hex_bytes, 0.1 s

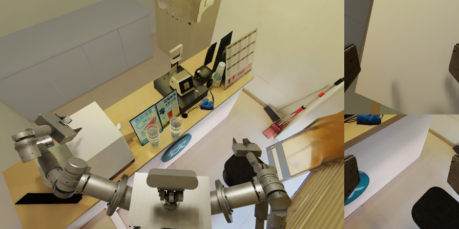R 485 1112 470, 7 62 78, 100 -4 -5, 78. L -484 804 419, 4 81 58, 76 36 -55, 78. Camera 1362, 2 86 51, 100 -2 0

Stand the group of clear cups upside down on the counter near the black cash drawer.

8297C181B8208267F60008068028007FE806801001
